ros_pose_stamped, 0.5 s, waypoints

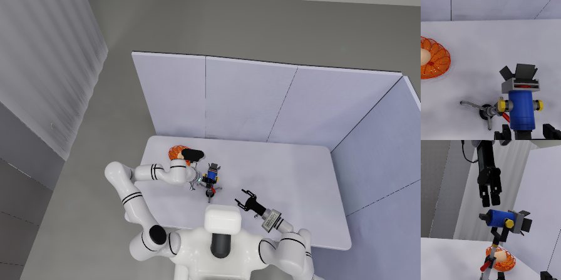R 275 -105 197, 59 79 -14, 79 -54 28, 51. L 310 65 278, 24 -30 -92, -22 -94 25, 51. Camera -119 42 1399, 50 1 -86, 6 -100 2
right_pose: {position: {x: 0.2755, y: -0.1054, z: 0.1969}, orientation: {x: -0.620, y: -0.432, z: -0.621, w: 0.208}}
right_gripper: {position: 0.0512}
left_pose: {position: {x: 0.3095, y: 0.0655, z: 0.2782}, orientation: {x: 0.976, y: -0.093, z: 0.137, w: 0.139}}
left_gripper: {position: 0.0507}

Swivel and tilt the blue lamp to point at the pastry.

right_pose: {position: {x: 0.2755, y: -0.1053, z: 0.1969}, orientation: {x: -0.620, y: -0.433, z: -0.621, w: 0.208}}
right_gripper: {position: 0.0511}
left_pose: {position: {x: 0.3209, y: 0.0522, z: 0.2472}, orientation: {x: 0.975, y: -0.088, z: 0.142, w: 0.144}}
left_gripper: {position: 0.0514}
